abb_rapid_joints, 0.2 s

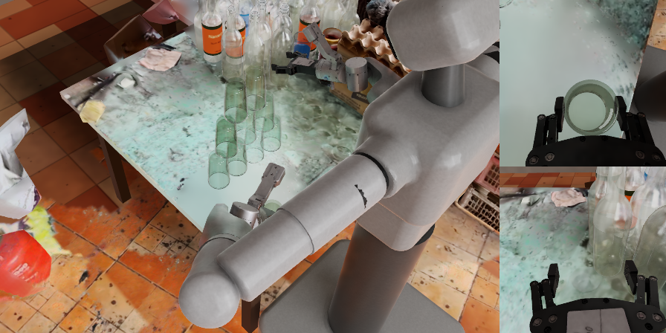R joints 1 8 -1 -100 8 27 7, 569 -222 195, 95 14 -28, 14 -99 -2, 70. L joints -52 83 104 -123 -40 6 -15, 246 149 96, 24 -67 -71, -94 -34 0, 54. Camera -251 725 1176, 46 -45 -76, -69 -72 2
T_ROB_R: MoveAbsJ [1.2,8.2,-0.9,-100.4,7.7,27.3,6.6], vmax, fine, tool0;
T_ROB_R: g_MoveTo 69.8;
T_ROB_L: MoveAbsJ [-52.1,83.0,103.6,-122.6,-39.6,5.8,-14.5], vmax, fine, tool0;
T_ROB_L: g_MoveTo 53.6;

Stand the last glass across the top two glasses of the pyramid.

T_ROB_L: MoveAbsJ [-52.7,83.7,103.1,-123.8,-40.1,6.9,-14.8], vmax, fine, tool0;
T_ROB_L: g_MoveTo 44.6;
